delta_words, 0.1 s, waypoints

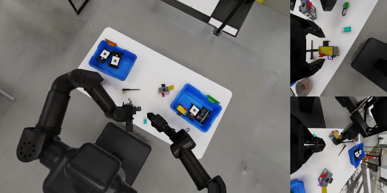R 24 1031 53, -51 70 49, 70 0 72, 0. L -102 1080 107, -1 98 20, -100 -1 -1, 90. Camera 1152, 0 98 17, 100 0 0

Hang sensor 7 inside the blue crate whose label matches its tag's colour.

R up 1 away 1 cw 1 L down 11 away 2 tipaway 0 close 1
